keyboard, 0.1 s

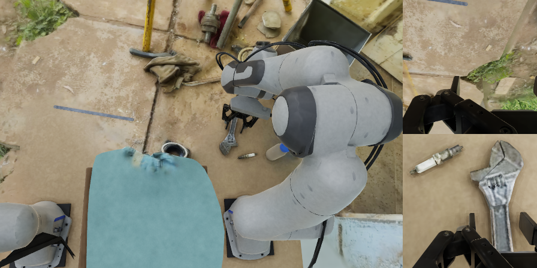R 239 1012 312, -13 84 -53, -97 1 26, 57. L -500 641 305, -2 88 48, -100 -1 -2, 87. Camera 1029, 10 96 27, 99 -11 0

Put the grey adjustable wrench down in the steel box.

R> f2 x1
